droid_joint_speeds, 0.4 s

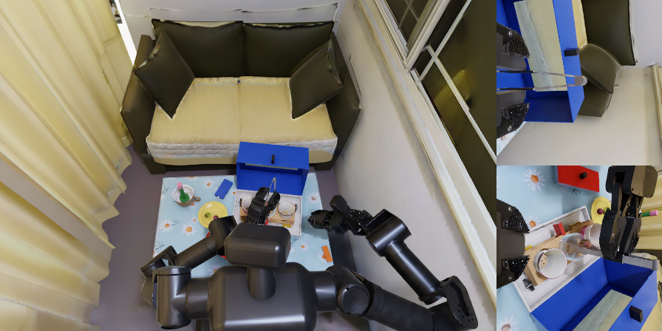R joints 52 -63 -47 -144 -50 44 33, 331 -246 248, 41 59 -70, 82 -57 -1, 0. L joints -24 28 -57 -124 44 30 41, 460 -88 250, 83 -48 -28, -50 -87 0, 24. Camera -143 45 1392, 54 -3 -84, -5 -100 1

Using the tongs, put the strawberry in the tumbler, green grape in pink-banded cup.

[0.00, 0.00, 0.00, 0.00, 0.00, 0.00, 0.00, 1.00, 0.03, -0.01, 0.01, 0.01, -0.03, -0.01, -0.02, 0.78]
